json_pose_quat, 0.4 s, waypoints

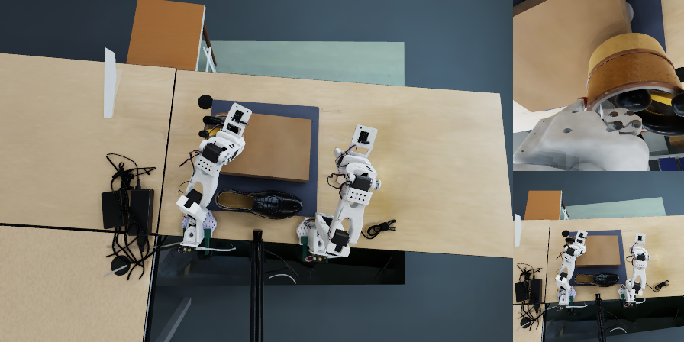R 228 -227 144, 59 -18 -79, -20 -98 7, 30. L 248 78 147, 46 -21 -86, 39 92 -2, 9. Camera 89 19 681, 13 -1 -99, 7 -100 2
{"right": {"position": [0.228, -0.227, 0.144], "rotation": [0.065, 0.942, -0.087, 0.318], "gripper": 0.030}, "left": {"position": [0.248, 0.078, 0.147], "rotation": [0.258, 0.188, 0.946, -0.062], "gripper": 0.009}}

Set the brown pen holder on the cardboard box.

{"left": {"position": [0.209, 0.005, 0.159], "rotation": [0.259, 0.311, 0.909, -0.103], "gripper": 0.000}}
